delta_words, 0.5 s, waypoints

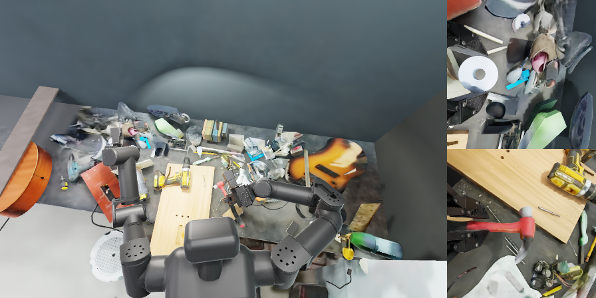R 24 1188 290, -29 94 17, 86 18 49, 20. L -514 1139 544, -4 86 50, 100 0 8, 63. Camera 1308, 0 90 44, 100 0 0

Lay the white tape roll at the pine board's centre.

R left 125 down 18 near 14 tipnear 1 cw 14 tipleft 2 close 20 L right 0 close 21
